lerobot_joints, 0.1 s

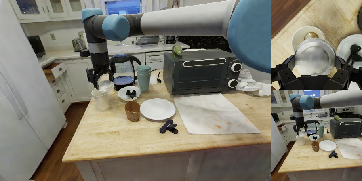R joints -173 -33 33 -94 -90 -3, 841 244 150, 6 1 -100, 18 -98 0, 80. Camera 319 460 405, 69 -53 -49, -64 -76 -7
{"j1.pos": -172.7, "j2.pos": -33.1, "j3.pos": 33.5, "j4.pos": -94.2, "j5.pos": -89.7, "j6.pos": -3.0, "grip.pos": 94}

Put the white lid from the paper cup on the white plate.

{"j1.pos": -174.7, "j2.pos": -42.3, "j3.pos": 50.6, "j4.pos": -102.2, "j5.pos": -89.6, "j6.pos": -5.0, "grip.pos": 94}
